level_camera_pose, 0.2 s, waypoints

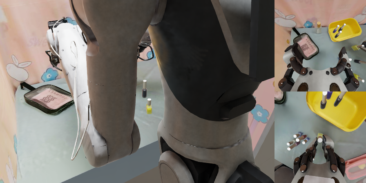R -48 461 866, -46 87 18, 37 0 93, 15. L -265 370 760, -28 59 76, 93 -3 37, 121. Camera 582, 0 57 82, 100 -1 0
R488615467454587518537500593015 L434592440472559576593497537121

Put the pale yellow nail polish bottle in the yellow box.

R488615466453587518537500593000
